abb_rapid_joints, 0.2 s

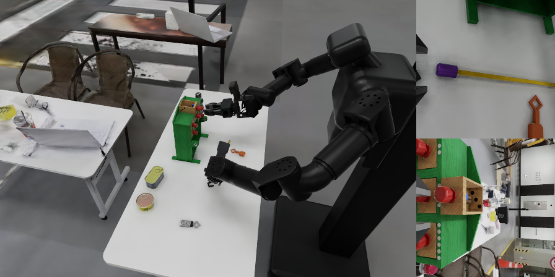R joints -42 -30 66 -102 -61 9 -62, 581 -50 252, 97 3 -25, 3 -100 0, 30. L joints -60 46 -93 -77 25 7 -36, 497 160 43, 17 -53 -83, -98 -1 -20, 37. Camera 330 950 1042, 17 -70 -69, -97 -24 0
T_ROB_R: MoveAbsJ [-42.0,-30.0,66.2,-102.2,-60.9,9.4,-61.7], vmax, fine, tool0;
T_ROB_R: g_MoveTo 30.0;
T_ROB_L: MoveAbsJ [-60.2,45.8,-93.3,-77.1,24.7,7.4,-36.1], vmax, fine, tool0;
T_ROB_L: g_MoveTo 37.3;

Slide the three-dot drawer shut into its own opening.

T_ROB_R: MoveAbsJ [-42.8,-28.6,66.1,-102.5,-61.7,10.8,-63.2], vmax, fine, tool0;
T_ROB_R: g_MoveTo 30.4;
T_ROB_L: MoveAbsJ [-60.1,41.6,-91.9,-67.1,25.3,1.4,-44.8], vmax, fine, tool0;
T_ROB_L: g_MoveTo 38.0;
